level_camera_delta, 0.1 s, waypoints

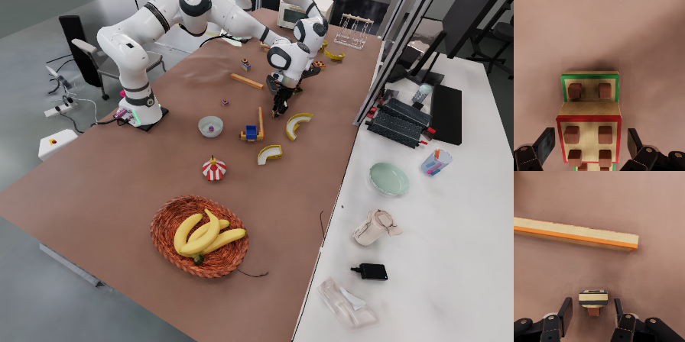R 158 820 993, -25 97 -5, -21 0 98, 50. L 280 808 1261, -13 97 23, -87 0 -50, 81. Camera 851, 5 81 59, 100 -7 0

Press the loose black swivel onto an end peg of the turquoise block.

R497507500500499501499 L500509503500499500501
